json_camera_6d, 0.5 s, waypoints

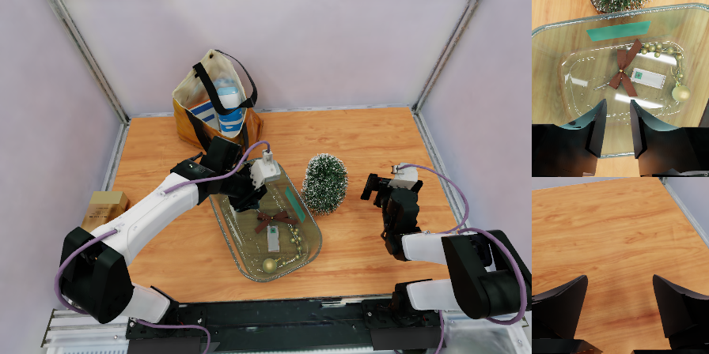R 358 23 921, 18 -68 71, 98 15 -11, 88. L -28 61 821, 66 21 72, 30 80 -52, 31. Camera 872, -2 -55 -83
{"right": {"position": [0.358, 0.023, 0.921], "rotation": [0.032, -0.720, -0.693, 0.983, 0.148, -0.108], "gripper": 0.088}, "left": {"position": [-0.028, 0.061, 0.821], "rotation": [0.686, -0.557, -0.467, 0.300, 0.802, -0.516], "gripper": 0.031}}

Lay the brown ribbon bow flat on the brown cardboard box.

{"right": {"position": [0.358, 0.023, 0.921], "rotation": [0.032, -0.720, -0.693, 0.983, 0.148, -0.108], "gripper": 0.088}, "left": {"position": [-0.002, 0.091, 0.848], "rotation": [0.677, -0.539, -0.501, 0.213, 0.795, -0.568], "gripper": 0.030}}
